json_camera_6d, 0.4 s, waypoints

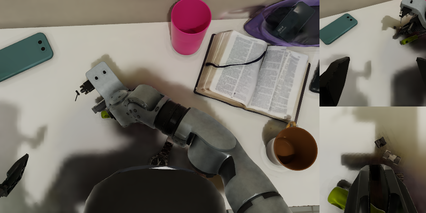R -112 -26 732, -31 -18 93, 80 -58 15, 10. L -273 77 528, 30 -62 72, 94 33 -10, 82. Camera 721, 0 -22 -98
{"right": {"position": [-0.112, -0.026, 0.732], "rotation": [-0.516, -0.792, -0.325, 0.798, -0.583, 0.154], "gripper": 0.010}, "left": {"position": [-0.273, 0.077, 0.528], "rotation": [0.173, -0.710, -0.682, 0.940, 0.327, -0.102], "gripper": 0.082}}

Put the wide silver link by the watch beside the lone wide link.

{"right": {"position": [-0.112, -0.027, 0.732], "rotation": [-0.524, -0.785, -0.330, 0.798, -0.588, 0.131], "gripper": 0.023}, "left": {"position": [-0.273, 0.077, 0.527], "rotation": [0.174, -0.710, -0.682, 0.940, 0.327, -0.101], "gripper": 0.082}}
